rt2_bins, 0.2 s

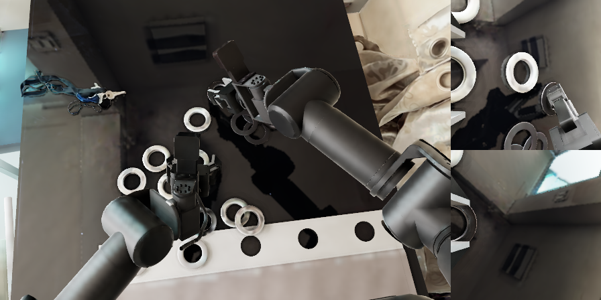R 601 10 23, 57 40 -72, 57 -82 0, 42. L 427 88 19, 70 -12 -71, -17 -99 -1, 79. Camera 152 52 843, 33 -4 -94, -12 -99 0

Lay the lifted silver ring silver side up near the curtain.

0 124 128 143 131 128 128 183 126 128 139 125 130 128 63
